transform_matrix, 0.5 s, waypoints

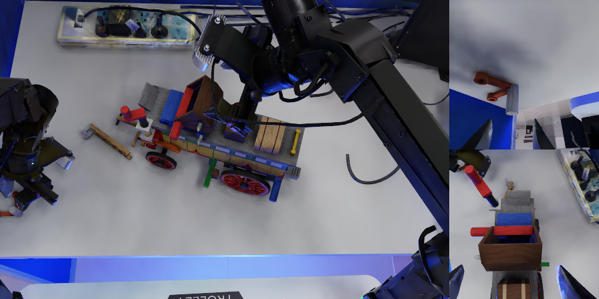R 333 -29 276, 21 61 -76, 94 -33 -1, 86. L 228 338 55, -40 32 -86, -63 -78 0, 37. Camera -4 10 856, 38 -7 -92, -4 -100 6
right matrix: 0.261 0.943 0.206 0.333 0.718 -0.332 0.612 -0.029 0.646 -0.011 -0.764 0.276; gripper: 0.086
left matrix: 0.667 -0.631 -0.396 0.228 -0.544 -0.776 0.320 0.338 -0.509 0.003 -0.861 0.055; gripper: 0.037

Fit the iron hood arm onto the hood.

right matrix: 0.261 0.943 0.206 0.333 0.718 -0.332 0.612 -0.029 0.645 -0.012 -0.764 0.276
left matrix: 0.673 -0.633 -0.382 0.216 -0.545 -0.774 0.322 0.349 -0.499 -0.009 -0.866 0.026
